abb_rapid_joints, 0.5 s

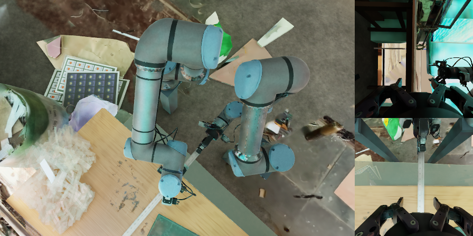R joints 120 -78 113 -125 -90 31, 374 38 870, 0 0 -100, 1 100 0, 88. L joints -41 -50 144 -94 -41 -90, 206 56 781, 100 -1 0, 0 1 100, 88. Camera 285 -5 1968, -13 -11 -99, -65 76 0
T_ROB_R: MoveAbsJ [120.0,-78.0,113.2,-124.6,-89.6,31.2], vmax, fine, tool0;
T_ROB_R: g_MoveTo 87.6;
T_ROB_L: MoveAbsJ [-41.2,-49.9,143.8,-93.8,-41.2,-89.9], vmax, fine, tool0;
T_ROB_L: g_MoveTo 87.6;

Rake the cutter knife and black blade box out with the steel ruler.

T_ROB_R: MoveAbsJ [119.7,-78.5,112.8,-123.7,-89.6,30.9], vmax, fine, tool0;
T_ROB_R: g_MoveTo 87.4;
